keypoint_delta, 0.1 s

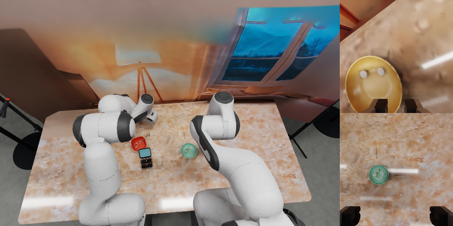R 188 920 438, -1 100 -2, 100 1 7, 78. L -209 1186 658, -26 96 10, 89 28 -37, 18. Camera 1235, -1 86 51, 100 2 0

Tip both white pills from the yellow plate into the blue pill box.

L502501500496499504504501500
